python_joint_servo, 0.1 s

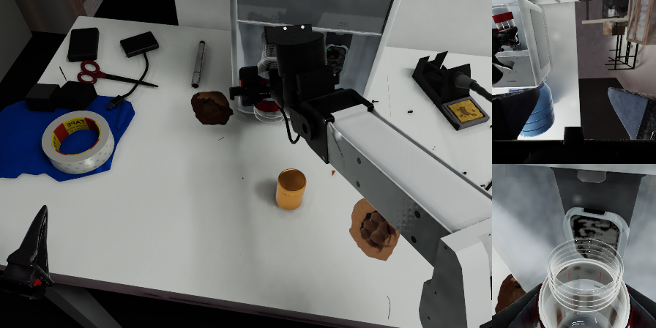R joints 31 146 125 -9 6 8, 598 52 115, 79 37 -48, 39 -92 -7, 61. L joints 2 4 5 0 1 5, 244 303 200, 100 -3 0, 3 100 6, 88. Camera 70 -3 611, 56 11 -82, 19 -98 0
right.servo_j([0.545, 2.548, 2.187, -0.151, 0.113, 0.133])
right.gripper.move(0.061)
left.servo_j([0.039, 0.063, 0.081, 0.008, 0.024, 0.085])
left.gripper.move(0.088)

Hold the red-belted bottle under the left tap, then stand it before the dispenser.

right.servo_j([0.545, 2.549, 2.189, -0.154, 0.114, 0.133])
right.gripper.move(0.020)
